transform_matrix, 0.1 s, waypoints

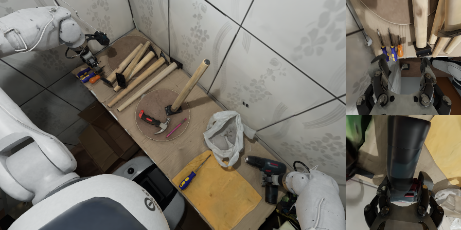R 511 -321 19, -4 2 -100, -69 72 4, 72. L 273 635 131, 0 0 -100, 0 -100 0, 79. Camera 232 30 840, 20 21 -96, 73 -69 0
right matrix: -0.725 -0.688 -0.035 0.511 -0.689 0.724 0.023 -0.321 0.009 0.041 -0.999 0.019; gripper: 0.072
left matrix: 1.000 0.003 0.000 0.273 0.003 -1.000 0.003 0.635 0.000 -0.003 -1.000 0.131; gripper: 0.079

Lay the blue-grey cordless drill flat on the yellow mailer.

right matrix: -0.721 -0.692 -0.020 0.516 -0.693 0.721 0.026 -0.320 -0.004 0.033 -0.999 0.035; gripper: 0.031
left matrix: 1.000 0.007 -0.003 0.274 0.007 -1.000 -0.004 0.635 -0.003 0.004 -1.000 0.131
